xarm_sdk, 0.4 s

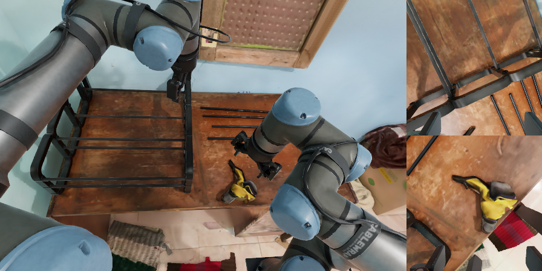R 306 -208 254, 11 1 -99, -75 -65 -9, 87. L 514 -11 350, 13 -1 -99, 91 -40 12, 88. Camera 4 8 856, 56 -12 -82, -7 -99 10
right.set_servo_cartesian([305.6, -208.3, 254.3, -174.8, -4.0, -49.5])
right.set_gripper_position(847)
left.set_servo_cartesian([514.2, -10.8, 350.2, 173.1, -2.4, 66.3])
left.set_gripper_position(850)

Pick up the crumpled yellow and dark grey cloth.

right.set_servo_cartesian([297.4, -187.6, 204.4, -179.7, -0.3, -62.7])
left.set_servo_cartesian([563.2, -144.4, 309.6, 179.3, 0.0, 86.7])
